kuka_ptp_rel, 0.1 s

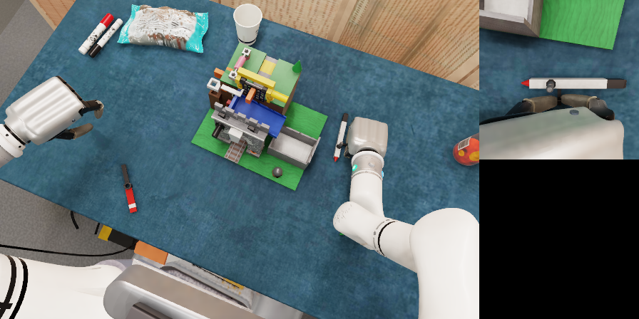R joints 62 -105 -6 -56 -20 52 -25, 492 -193 10, -1 15 -99, 99 11 0, 4, tips -4 82 122, -1 112 127, -9 86 77, -27 86 72, -46 90 69. L joints -9 -61 9 -99 105 86 23, 260 323 186, 32 -21 -92, 85 -36 38, 17, tips -2 75 133, 0 117 140, 10 86 85, 28 87 81, 46 93 78. Camera 132 -46 767, 28 11 -95, 39 -92 0

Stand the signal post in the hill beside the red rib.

R: PTP_REL {A1 0.39, A2 1.36, A3 0.14, A4 -2.12, A5 0.47, A6 0.70, A7 -0.46}
R: GRIP(0.0)
L: PTP_REL {A1 -0.96, A2 -0.88, A3 0.08, A4 0.25, A5 -0.71, A6 -0.38, A7 -5.60}
L: GRIP(25.6)
